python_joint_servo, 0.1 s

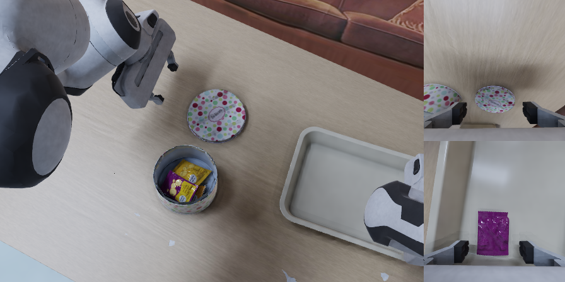R joints -22 30 14 -127 -15 155 -56, 541 -281 41, 0 2 -100, 97 25 0, 69. L joints 7 31 7 -113 -47 130 -5, 586 293 95, 7 -51 -85, 99 15 0, 78. Camera 173 -25 873, 38 19 -90, 44 -90 0
right.servo_j([-0.380, 0.528, 0.244, -2.210, -0.261, 2.708, -0.970])
right.gripper.move(0.069)
left.servo_j([0.117, 0.537, 0.122, -1.977, -0.827, 2.262, -0.084])
left.gripper.move(0.078)

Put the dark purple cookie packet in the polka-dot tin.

right.servo_j([-0.329, 0.575, 0.198, -2.188, -0.280, 2.738, -0.908])
right.gripper.move(0.070)
left.gripper.move(0.077)
